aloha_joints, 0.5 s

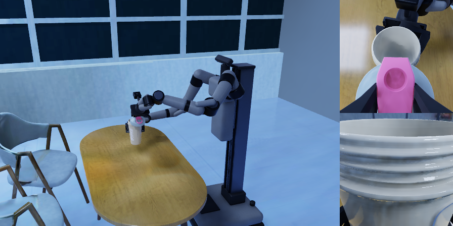R joints -17 12 -5 -73 17 -4 -78, 619 -39 144, 18 98 0, 98 -18 -1, 76. L joints -53 30 -29 -84 16 29 -78, 617 45 281, 3 -75 -66, -100 -5 0, 33. Torso joints 518. Base. Camera 942 1688 900, -29 -89 -34, -95 30 0
[-0.933, 0.531, -0.504, -1.459, 0.275, 0.509, -1.359, 0.37, -0.295, 0.204, -0.079, -1.276, 0.299, -0.076, -1.356, 0.84, 0.518, 0.000, 0.000, 0.000]

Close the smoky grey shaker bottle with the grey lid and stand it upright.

[-0.934, 0.404, -0.542, -1.444, 0.247, 0.557, -1.284, 0.00, -0.295, 0.204, -0.079, -1.276, 0.299, -0.076, -1.356, 0.38, 0.518, 0.000, 0.000, 0.000]
